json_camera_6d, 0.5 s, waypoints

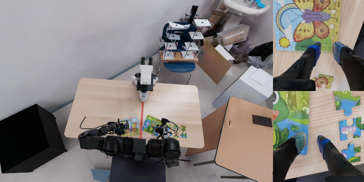R 208 332 1270, 9 26 96, 95 28 -16, 21. L -99 326 1232, 41 36 84, 16 87 -46, 19. Camera 1319, 1 -46 -89
{"right": {"position": [0.208, 0.332, 1.270], "rotation": [0.308, -0.925, 0.221, 0.947, 0.276, -0.162], "gripper": 0.021}, "left": {"position": [-0.099, 0.326, 1.232], "rotation": [0.900, -0.320, -0.296, 0.161, 0.875, -0.457], "gripper": 0.019}}

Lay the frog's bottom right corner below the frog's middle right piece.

{"right": {"position": [0.173, 0.324, 1.295], "rotation": [0.382, -0.895, 0.231, 0.922, 0.349, -0.170], "gripper": 0.021}, "left": {"position": [-0.099, 0.327, 1.232], "rotation": [0.900, -0.319, -0.297, 0.160, 0.876, -0.456], "gripper": 0.020}}
